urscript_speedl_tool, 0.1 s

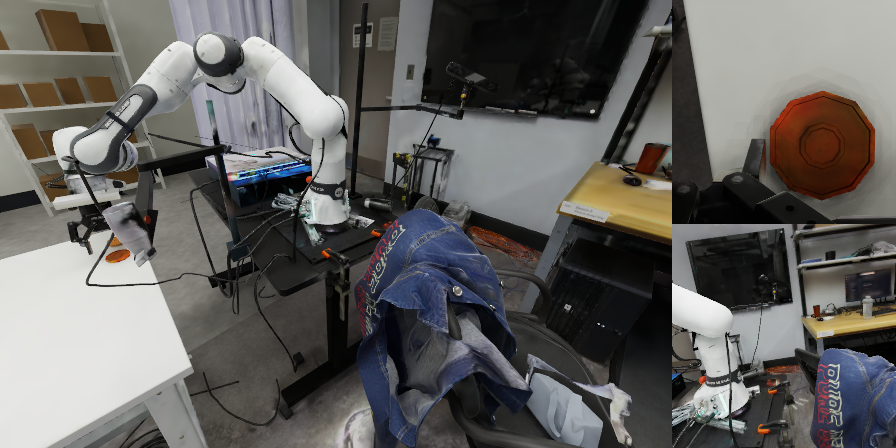R -673 483 701, 14 95 -26, -86 -2 -52, 87. Camera 529, 0 49 87, 100 0 0

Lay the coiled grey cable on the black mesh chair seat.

speedl(in_tool([0.029, -0.061, -0.248, 0.03, -0.05, -0.04]), a=5)
rq_move(0)
